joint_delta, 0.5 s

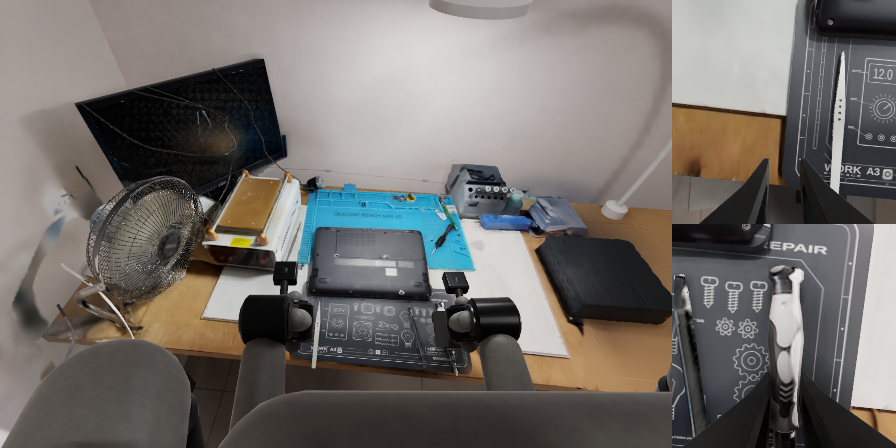R joints 32 5 -5 -130 -13 76 -8, 397 -177 21, 38 1 -92, 1 -100 0, 18. L joints 36 6 -10 -142 -8 81 3, 385 152 75, 44 1 -90, 0 -100 -1, 19. Torso joints 706. Base. Camera 65 59 690, 70 0 -72, 0 -100 0

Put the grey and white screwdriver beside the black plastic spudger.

R503500501500498493500514 L500500500500500500500501 B500500500
